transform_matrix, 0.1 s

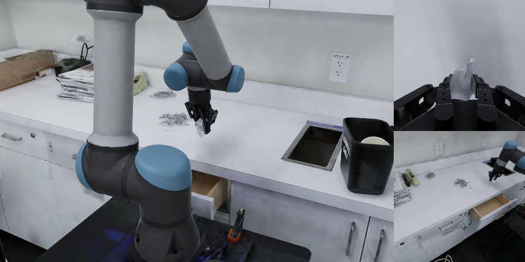R 490 126 78, 16 -3 -99, -34 -94 -2, 29. Camera -629 -366 614, 83 38 -41, 42 -91 0
matrix: 0.928 -0.337 0.157 0.490 -0.336 -0.941 -0.031 0.126 0.159 -0.024 -0.987 0.078; gripper: 0.029

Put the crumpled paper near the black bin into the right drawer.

matrix: 0.945 -0.244 0.219 0.430 -0.242 -0.970 -0.033 0.180 0.220 -0.022 -0.975 0.072; gripper: 0.000
